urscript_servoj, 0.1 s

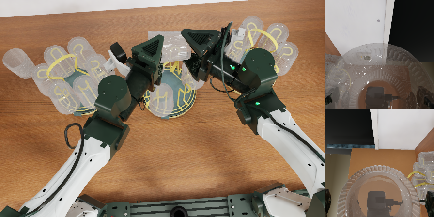R joints 17 78 49 29 -34 91, 376 -34 338, 64 77 0, 1 0 -100, 93. L joints -29 73 46 28 6 -90, 370 28 337, 83 -56 0, 0 0 100, 77. Camera 15 32 903, 34 0 -94, -6 -100 -2
servoj([0.2911, 1.3684, 0.8567, 0.5134, -0.5909, 1.5815]) # right
rq_move(2) # right
servoj([-0.5012, 1.2827, 0.7989, 0.4800, 0.0972, -1.5725]) # left
rq_move(45) # left

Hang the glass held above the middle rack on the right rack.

servoj([0.2912, 1.3672, 0.8594, 0.5107, -0.5915, 1.5814]) # right
rq_move(111) # right
rq_move(157) # left
